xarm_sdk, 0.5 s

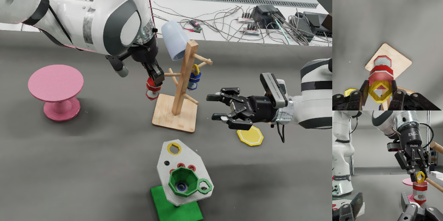R 350 -72 241, 4 100 3, 100 -4 -1, 64. L 467 76 240, 13 -35 -93, 92 38 -1, 38. Camera -116 197 787, 63 -19 -75, -13 -98 14
right.set_servo_cartesian([350.0, -71.7, 241.0, -15.6, -88.5, -76.9])
right.set_gripper_position(639)
left.set_servo_cartesian([467.2, 75.6, 239.8, -179.3, 21.9, 112.8])
left.set_gripper_position(379)

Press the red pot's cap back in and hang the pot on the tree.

right.set_servo_cartesian([350.1, -71.7, 241.0, -14.3, -88.5, -78.1])
right.set_gripper_position(640)
left.set_servo_cartesian([476.3, 63.2, 241.0, -178.9, 21.3, 112.5])
left.set_gripper_position(2)
